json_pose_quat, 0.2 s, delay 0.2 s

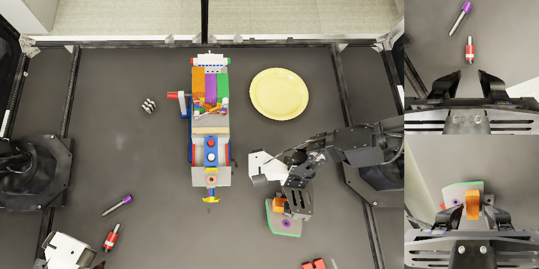R -95 -196 49, -45 7 -89, 88 -13 -45, 42. L -215 262 61, 31 -13 -94, -39 -92 0, 37. Camera -119 9 684, 32 0 -95, -1 -100 -1
{"right": {"position": [-0.095, -0.196, 0.049], "rotation": [0.176, -0.735, -0.637, 0.150], "gripper": 0.042}, "left": {"position": [-0.215, 0.262, 0.061], "rotation": [0.034, 0.966, -0.196, 0.168], "gripper": 0.037}}

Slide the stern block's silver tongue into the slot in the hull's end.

{"right": {"position": [-0.095, -0.196, 0.050], "rotation": [0.177, -0.735, -0.638, 0.151], "gripper": 0.000}, "left": {"gripper": 0.036}}
